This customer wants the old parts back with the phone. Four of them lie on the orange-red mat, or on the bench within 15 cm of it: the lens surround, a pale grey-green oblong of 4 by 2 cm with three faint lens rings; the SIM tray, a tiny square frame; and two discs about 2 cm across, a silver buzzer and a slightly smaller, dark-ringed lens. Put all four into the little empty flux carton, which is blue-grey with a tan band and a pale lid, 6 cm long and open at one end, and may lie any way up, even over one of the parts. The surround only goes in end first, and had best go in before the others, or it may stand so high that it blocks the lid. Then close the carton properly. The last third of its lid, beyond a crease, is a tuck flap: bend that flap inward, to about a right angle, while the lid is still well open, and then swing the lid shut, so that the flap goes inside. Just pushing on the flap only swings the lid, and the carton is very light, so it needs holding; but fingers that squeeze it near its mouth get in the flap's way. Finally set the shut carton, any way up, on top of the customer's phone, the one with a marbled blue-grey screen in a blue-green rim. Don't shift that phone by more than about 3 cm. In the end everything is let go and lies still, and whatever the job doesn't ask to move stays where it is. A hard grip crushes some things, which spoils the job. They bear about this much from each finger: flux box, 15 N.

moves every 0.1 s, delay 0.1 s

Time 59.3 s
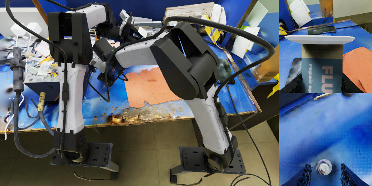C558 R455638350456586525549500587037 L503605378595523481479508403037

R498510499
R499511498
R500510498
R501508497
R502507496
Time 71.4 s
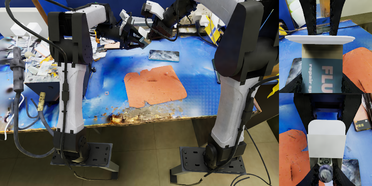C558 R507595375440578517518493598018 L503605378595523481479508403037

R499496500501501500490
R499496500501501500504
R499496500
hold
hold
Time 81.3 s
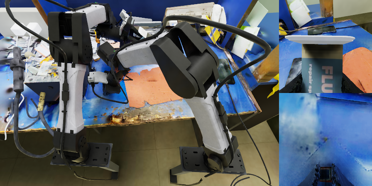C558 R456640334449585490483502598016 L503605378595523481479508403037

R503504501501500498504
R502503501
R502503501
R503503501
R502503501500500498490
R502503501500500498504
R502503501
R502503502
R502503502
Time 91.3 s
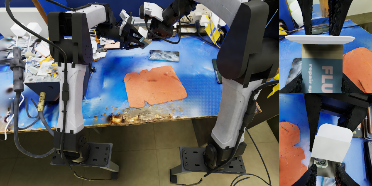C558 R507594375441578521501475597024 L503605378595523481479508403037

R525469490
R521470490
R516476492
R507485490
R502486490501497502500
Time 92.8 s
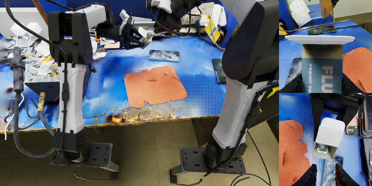C558 R512586372441578521501474597024 L503605378595523481479508403037

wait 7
R508500499505506500507
R516498498511511500507
R522493498518516500505
R524484507525519500500
R517484509528521500500
R511488509528522500500
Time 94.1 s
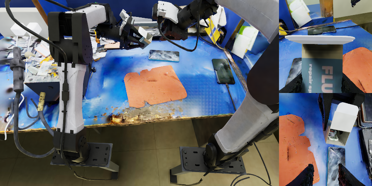C558 R519587364445574538513462592031 L503605378595523481479508403037

R500493509527523500500
R490492510528523500500
R484489513529523501500
R485486516530525502500
R487483519530527503500
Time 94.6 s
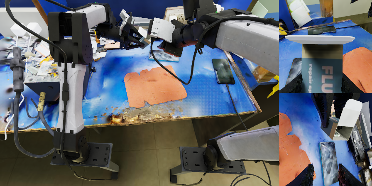C558 R514592358457564564527441576031 L503605378595523481479508403037

R487481519531528504500
R488478519532529505500
R489476517532529506500
R490476518532529506500
R489481518531530507500
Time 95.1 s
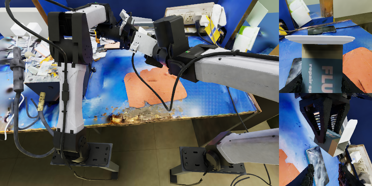C558 R504592358474542587538422549031 L503605378595523481479508403037

R490486517530530506500
R491485515530529507500
R500482511524524508500
R501480509523522508500
R500478508522520507500
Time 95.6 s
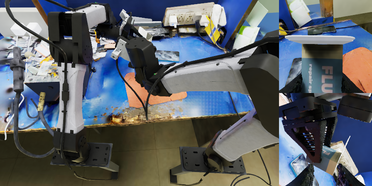C558 R497593362494519598546413519031 L503605378595523481479508403037

R496483508521519506500
R496485505516515506500
R499481504515513507500
R500481504515513507500
R497486504514512506500
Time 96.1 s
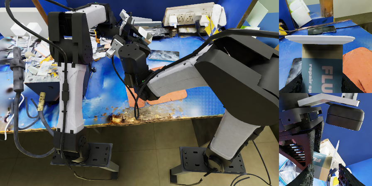C558 R495591365507503600548412499031 L503605378595523481479508403037

R495492503513512505500
R496493502512512505500
R498492501511510506500
R501493499508508505500
R503495497505506505500
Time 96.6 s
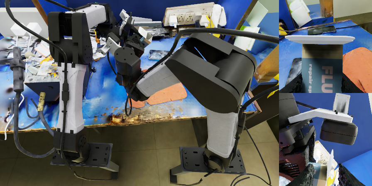C558 R492590368515493599547413486031 L503605378595523481479508403037

R502497497504505505500
R501500497503504504500
R501501497503504504500
R500502498502503503500
R501502499501502503500
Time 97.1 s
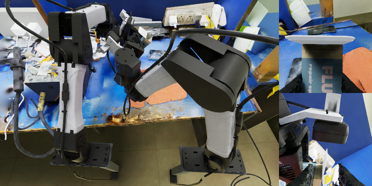C558 R493589367519490598548414482031 L503605378595523481479508403037

hold
hold
hold
hold
hold
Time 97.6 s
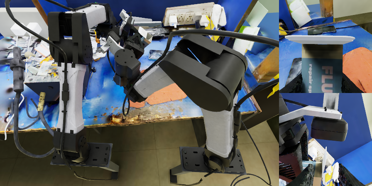C558 R493589367520490597549415481031 L503605378595523481479508403037

R501500507501499503500
R503498514501499506500
R504498518501498508500
R505500520500498507500
R504504519499497504500
R501506514498497501500
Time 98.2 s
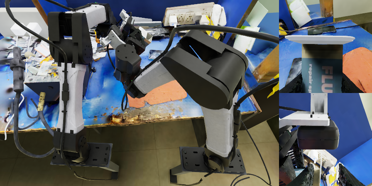C558 R495586371522489597558422477031 L503605378595523481479508403037

R499507512498496501500
R498507512498496500500
R499507513498497501500
R500507514498497501500
R500507514497497500500
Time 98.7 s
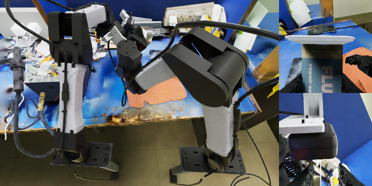C558 R495585374521488597563425477031 L503605378595523481479508403037

R500508511497497499500
R499508508497498498500
R499508506497498497500
R499508506497498497500
R499508505497498497500
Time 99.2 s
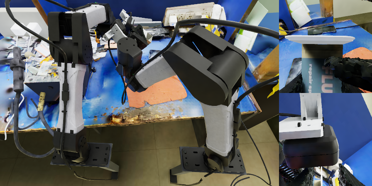C558 R495585375521489597564426478032 L503605378595523481479508403037

R499507505497498497500
R499506504497498497500
R500505503
R500503502
hold
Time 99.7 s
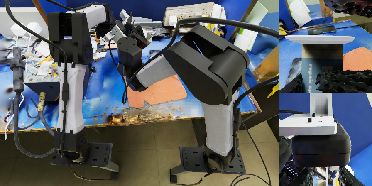C558 R495587377518491598562424481031 L503605378595523481479508403037

hold
hold
hold
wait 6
R501499499501501501474
R501499499501501501474
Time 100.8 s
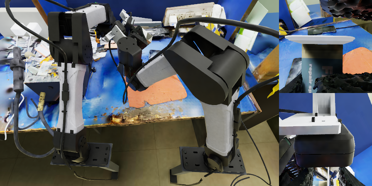C558 R495588377518491598562424482018 L503605378595523481479508403037

R501499499501501501488
hold
hold
hold
R502498499502500508500
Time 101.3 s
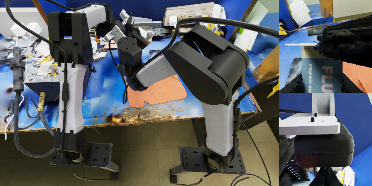C558 R495587377518491598562424481002 L503605378595523481479508403037

R503497499504499516500
R503497498505498522500
R504496498506497526500
R505495498506497527500
R506494498506496528500
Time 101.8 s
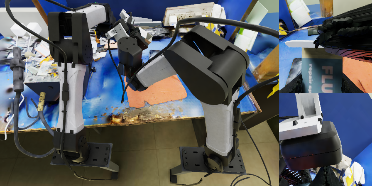C558 R495587377519490598578441479002 L503605378595523481479508403037

R507494497506496529500
R508492497507496529500
R510490496507496529500
R510488496507497530500
R511488496507497530500
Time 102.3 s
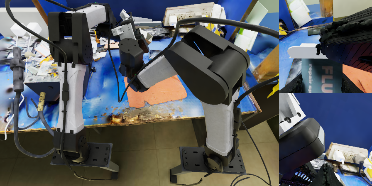C558 R496588376518490598593471480002 L503605378595523481479508403037

R511487496507497530500
R511487496507497529500
R511487496507497529500
R511487496507497529500
R512487497507497530500
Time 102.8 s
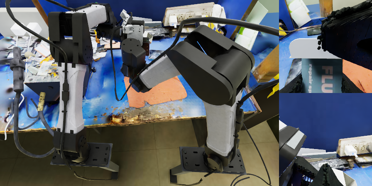C558 R498587376519490598598505482002 L503605377595523481479508403037

R512487496508497530500
R512487496508497530500
R512488497507497529500
R512489497507497529500
R512489497507497529500
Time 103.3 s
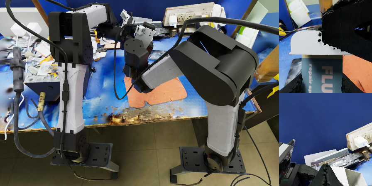C558 R500587375519489598591539487002 L503605377595523481478508403037

R512490497507497529500
R512491497507497529500
R512492497507497528500
R511494497506497528500
R510495498506497527500
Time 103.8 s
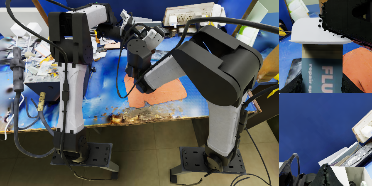C558 R503586375520487597572569494002 L503605377595524481478508403037

R509496498505497527500
R509497498505496527500
R509499498505496527500
R508500498505496526500
R507500498505496526500
